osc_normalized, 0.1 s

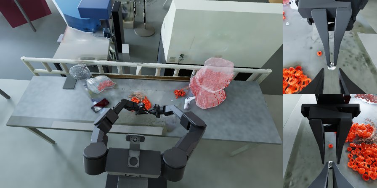R 482 -78 64, 8 89 -45, 100 -9 0, 6. L 485 -53 53, -7 -88 -47, -100 8 0, 23. Camera -156 -38 1316, 55 3 -84, 7 -100 1

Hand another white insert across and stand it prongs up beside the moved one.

[0.000, 0.000, 0.000, 0.000, 0.000, 0.000, 1.00, 0.000, 0.000, -0.004, 0.000, 0.000, 0.000, 0.52]
